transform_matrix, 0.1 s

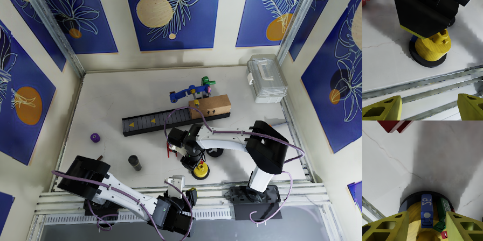R 138 -56 56, 1 1 -100, 83 -56 0, 33. L 17 -24 81, 68 -43 -60, -23 -90 38, 50. Camera -196 -23 941, 53 1 -85, -3 -100 -3
right matrix: 0.559 0.829 0.010 0.138 0.829 -0.559 0.009 -0.056 0.013 0.003 -1.000 0.056; gripper: 0.033
left matrix: 0.695 -0.234 0.680 0.017 0.117 -0.896 -0.428 -0.024 0.710 0.377 -0.595 0.081; gripper: 0.050

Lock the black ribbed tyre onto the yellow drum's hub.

right matrix: 0.552 0.834 0.007 0.138 0.834 -0.552 0.004 -0.057 0.007 0.004 -1.000 0.067
